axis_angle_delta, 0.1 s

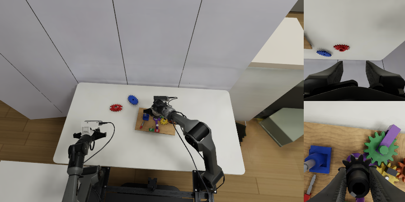R 374 -22 100, 28 0 -96, 2 -100 0, 28. L 221 325 185, 68 4 -74, -6 100 1, 44. Camera -95 6 1091, 49 0 -87, 3 -100 1

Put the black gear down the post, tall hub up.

right position: 0.0 0.0 -0.9; rotation: 0.11 0.91 0.39 0.1; gripper: 0.0
left rotation: 0.73 -0.57 -0.36 0.2
